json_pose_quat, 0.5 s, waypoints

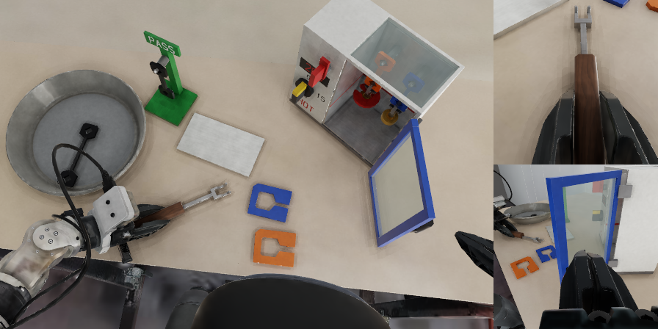R 218 -216 159, 51 86 -10, 86 -51 -1, 0. L 202 199 13, 49 -68 -54, -81 -58 0, 18. Camera 72 32 681, 34 7 -94, 19 -98 0
{"right": {"position": [0.218, -0.216, 0.159], "rotation": [0.335, -0.647, -0.363, -0.581], "gripper": 0.000}, "left": {"position": [0.202, 0.199, 0.013], "rotation": [0.219, 0.782, -0.400, 0.425], "gripper": 0.018}}

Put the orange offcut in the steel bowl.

{"right": {"rotation": [0.336, -0.647, -0.363, -0.581]}, "left": {"position": [0.202, 0.200, 0.014], "gripper": 0.040}}
